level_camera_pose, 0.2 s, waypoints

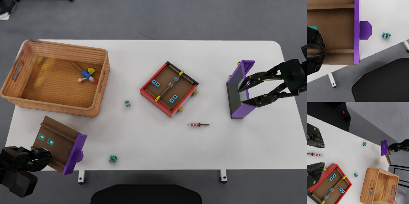R 276 596 270, -75 65 -11, -17 -3 98, 30. L -340 773 114, 29 92 24, -37 34 -86, 7. Camera 872, 2 92 39, 100 -2 0
R569649318425565489483497598030 L415693279529592524463534414007

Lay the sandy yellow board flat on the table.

R563649316423562486480497598031 L417692278532591528462539416000
